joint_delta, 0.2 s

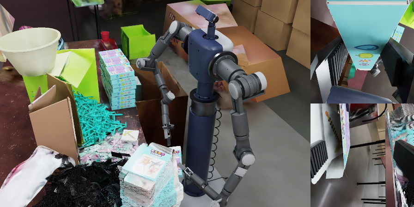R joints -64 69 -11 -89 -92 19 47, 267 56 -23, 29 92 -25, 32 16 94, 72. L joints -80 -76 104 -38 -130 87 41, 245 217 -100, 36 -93 8, 33 21 92, 35. Camera 869 1473 1329, -28 -78 -56, -94 34 0

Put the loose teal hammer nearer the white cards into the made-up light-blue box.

R492498512488520523503502 L505500501488498493493497
